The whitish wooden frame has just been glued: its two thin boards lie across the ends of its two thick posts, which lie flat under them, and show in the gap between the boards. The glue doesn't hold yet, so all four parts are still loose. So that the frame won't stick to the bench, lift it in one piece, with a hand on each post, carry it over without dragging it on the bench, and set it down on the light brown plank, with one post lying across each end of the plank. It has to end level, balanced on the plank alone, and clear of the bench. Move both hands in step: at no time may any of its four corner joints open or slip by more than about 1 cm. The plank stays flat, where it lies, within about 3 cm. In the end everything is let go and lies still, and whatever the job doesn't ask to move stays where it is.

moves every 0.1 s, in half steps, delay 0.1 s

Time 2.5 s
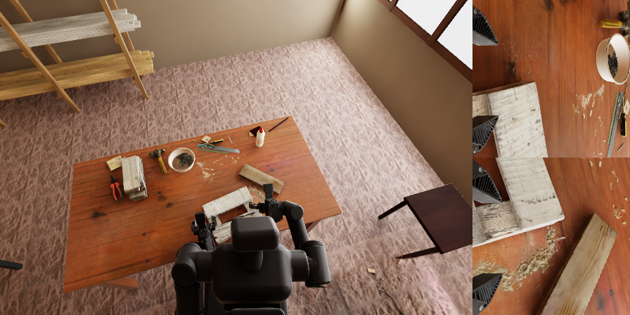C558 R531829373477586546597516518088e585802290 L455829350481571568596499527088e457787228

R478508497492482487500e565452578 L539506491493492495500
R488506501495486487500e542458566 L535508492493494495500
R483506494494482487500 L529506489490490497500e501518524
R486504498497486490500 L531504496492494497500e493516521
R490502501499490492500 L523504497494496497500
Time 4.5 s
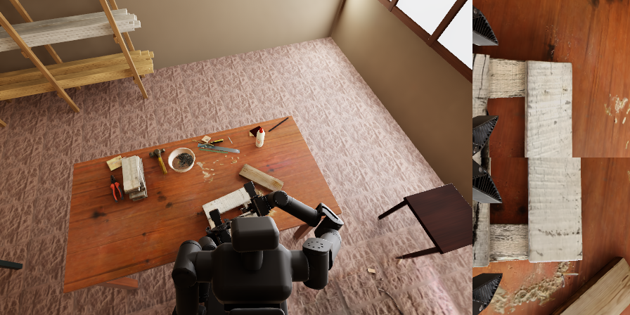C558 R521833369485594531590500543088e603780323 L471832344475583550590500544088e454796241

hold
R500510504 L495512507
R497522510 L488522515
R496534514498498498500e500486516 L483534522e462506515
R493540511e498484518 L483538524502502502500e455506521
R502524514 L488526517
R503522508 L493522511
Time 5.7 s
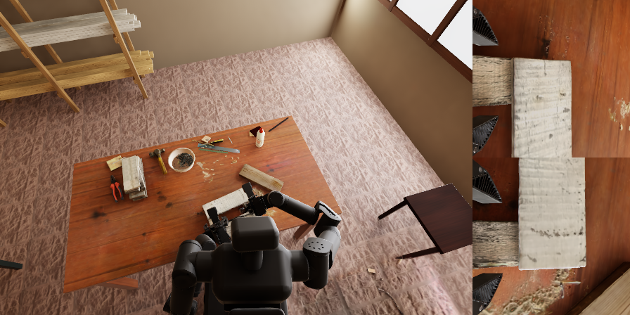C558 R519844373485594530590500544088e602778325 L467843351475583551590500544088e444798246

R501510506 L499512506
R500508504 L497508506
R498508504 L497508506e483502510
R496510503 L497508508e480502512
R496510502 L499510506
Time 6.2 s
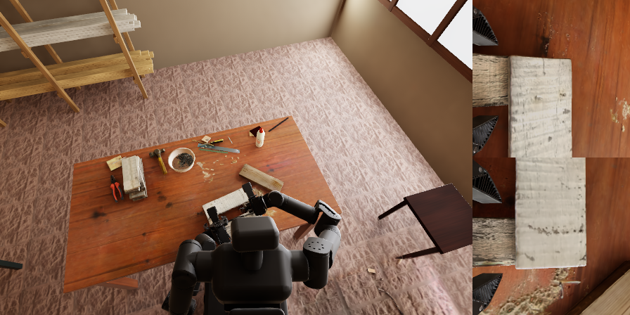C558 R519846375485594531590500544088e602777326 L466846352475583551590500544088e443798248

R496508500 L500508504
R498504500e503492506
Re503492506
hold
hold
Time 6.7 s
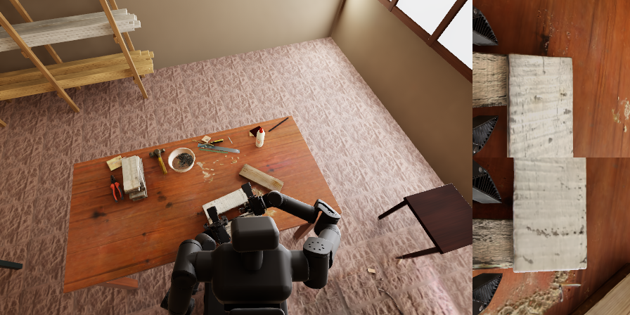C558 R519847375485594530590500544088e602777327 L466847353476583551590500543088e441798249

hold
R502500500500502500460 L500500500500500500460
R502500500500502500460 L500500500500500500460
R500502498500500500460 L500500500500500500460
R500502498500500500460 L500500500500500500460
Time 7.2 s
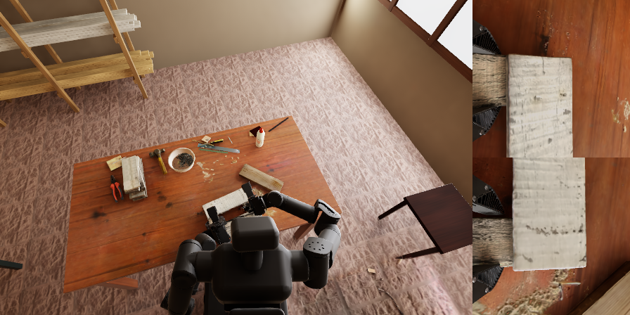C558 R519847375485594531590500543061e602777327 L466847353475583551590500543063e441798249

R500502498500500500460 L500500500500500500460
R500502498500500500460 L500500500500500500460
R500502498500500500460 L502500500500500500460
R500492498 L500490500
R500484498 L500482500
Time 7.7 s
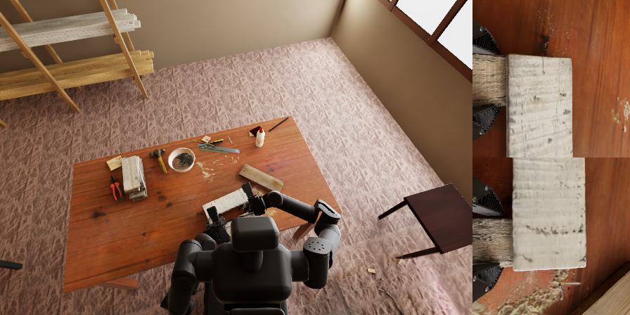C558 R519847375485594531590500543060e602777327 L466847353475583551590500543063e441798249

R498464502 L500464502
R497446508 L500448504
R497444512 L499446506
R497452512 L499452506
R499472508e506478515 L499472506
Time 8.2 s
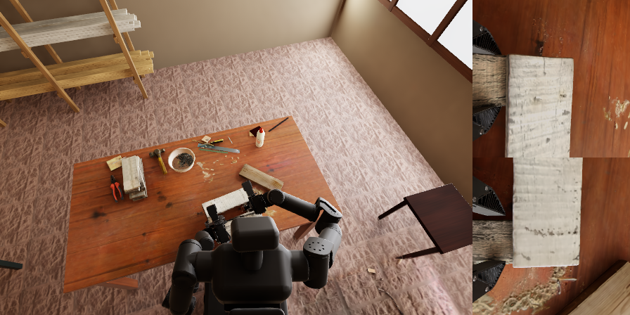C558 R519839374486594530590500544053e603774328 L466839352475583550590501543063e442799250

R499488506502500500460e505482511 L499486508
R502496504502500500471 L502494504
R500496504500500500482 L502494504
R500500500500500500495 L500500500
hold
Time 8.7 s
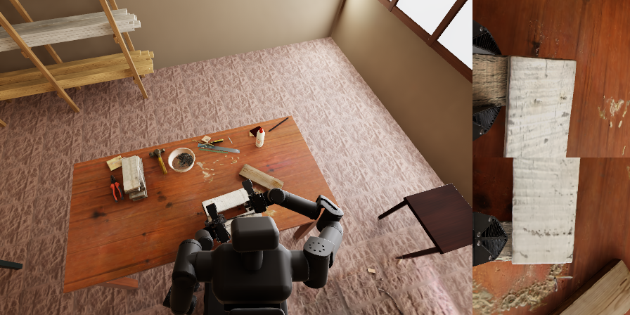C558 R519837374485594530590500543000e604772330 L466837353475583550590501543063e443799251

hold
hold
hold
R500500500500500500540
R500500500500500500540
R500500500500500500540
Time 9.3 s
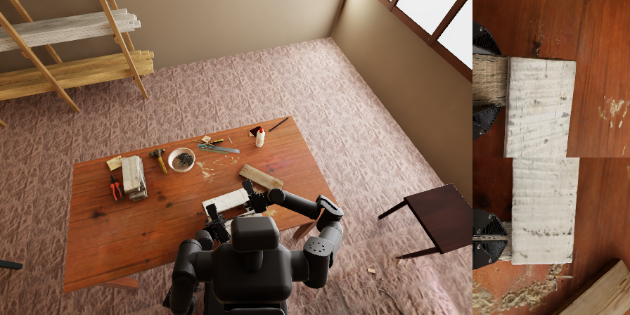C558 R519837374485594530590500544016e604772330 L466837352475583551590500543063e443799251

R500500500500500500540
R500500500500500500540
R500500500500500500539
R500500500500500500525
R500500500500500500513
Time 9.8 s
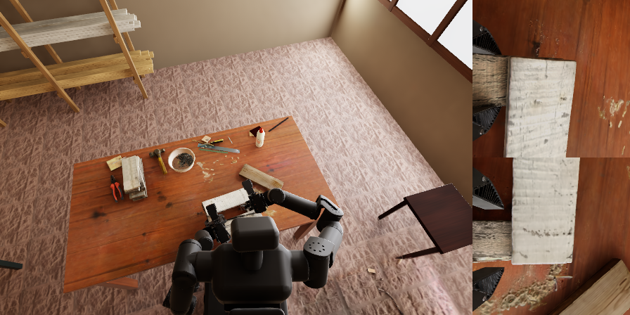C558 R519837374485594530590500544079e604772330 L466837353475583551590500543063e443799251

hold
hold
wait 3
R500508500
R498516498
R498528498
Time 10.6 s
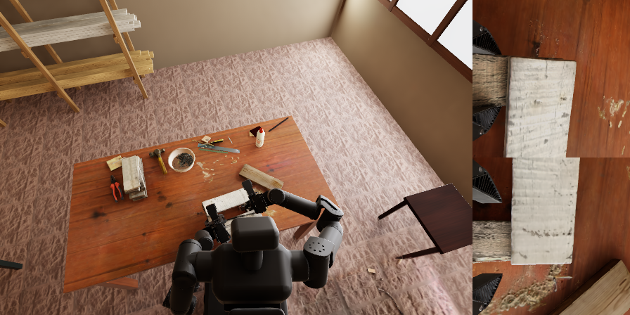C558 R519837374485594531590500544088e604772329 L466837353475583551590500543063e443799251

R496530498500498500500
R498524498e502496502
R498518498e502494504
R503514504
R503514504
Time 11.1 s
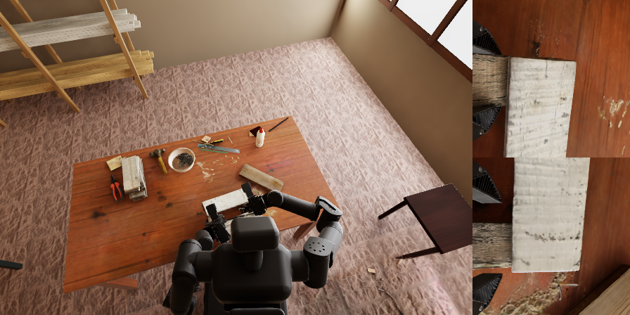C558 R518843374485594530589500545088e603773329 L466837353475583551590500543063e443799251

R502514504
R500510500
R498510500
R498512502
R498512500
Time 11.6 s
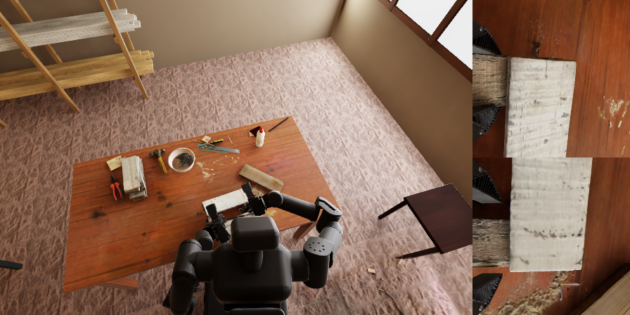C558 R519846374485594531590500544088e603773329 L466837353475583551590500543063e443799251

R498506500
hold
hold
hold
R498500500500498502460
R498500500500498500460
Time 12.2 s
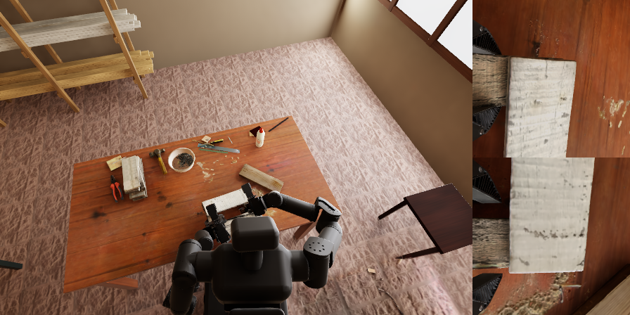C558 R518847374485594531589500545085e603774329 L466837353475583551590500543063e443799251

R504500500500500500460
R500498500500500500460
R500498500500500500460
R500500500500500500460
R498500500500500500460
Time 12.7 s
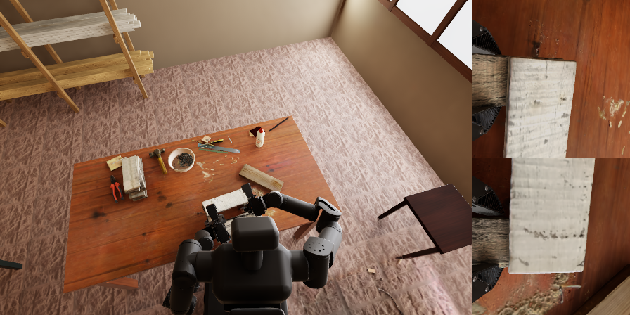C558 R519847374485594530589500545060e603774329 L466837353475583551590500543063e443799251

R500490500
R500482500 L500498500
R500470504 L502498500
R501464508 L502498500
R501470510 L502498502
